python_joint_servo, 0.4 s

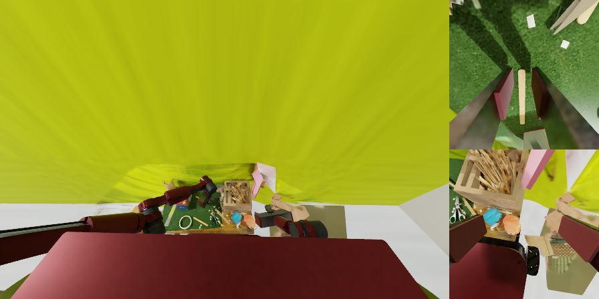R joints 86 -94 -95 -113 -1 78 -7, 369 -228 214, 52 9 -85, 18 -98 0, 92. L joints -116 -107 144 -38 -12 67 63, 515 124 26, 0 0 -100, -92 39 0, 22. Torso joints 348. Base. Camera 91 -1 965, 73 1 -68, 2 -100 1
right.servo_j([1.503, -1.644, -1.652, -1.977, -0.015, 1.366, -0.126])
right.gripper.move(0.092)
left.servo_j([-2.019, -1.863, 2.510, -0.661, -0.216, 1.166, 1.100])
left.gripper.move(0.022)
torso.move(0.348)
base.move(0.000, 0.000, 0.000)

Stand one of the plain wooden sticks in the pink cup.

left.servo_j([-2.021, -1.856, 2.510, -0.664, -0.219, 1.166, 1.105])
